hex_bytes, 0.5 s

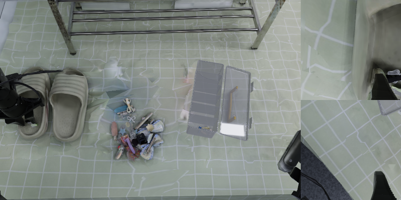R 319 600 146, -13 91 39, 56 -26 79, 30. L -363 731 304, 1 100 -3, 94 0 33, 26. Camera 761, 0 89 45, 100 0 0

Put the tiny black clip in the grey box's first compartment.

800800800800800800B2D8048047FF80280680CE18
